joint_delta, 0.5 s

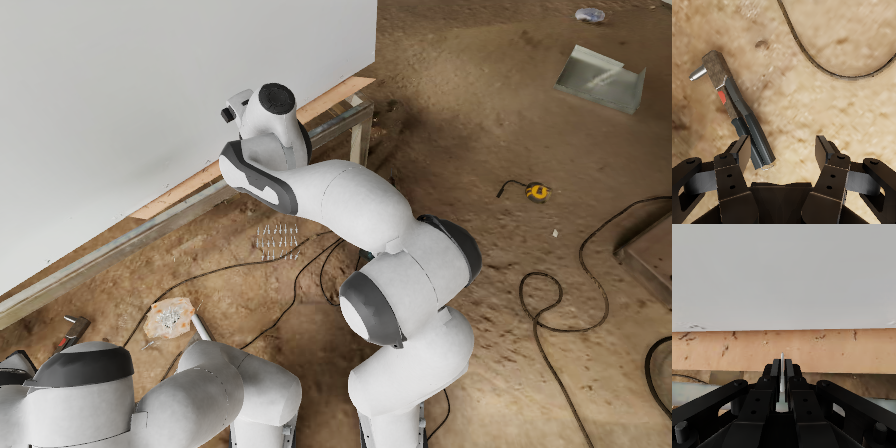R joints 20 -2 11 -117 10 146 -60, 562 179 410, 40 35 -85, 63 -78 -2, 4. L joints -23 -23 113 -134 8 146 92, 59 700 152, 29 5 -96, -75 -61 -26, 58. Camera -176 -9 1205, 53 -3 -85, -6 -100 0

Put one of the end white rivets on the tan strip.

R501522502537486487500496 L500500500500500500500501
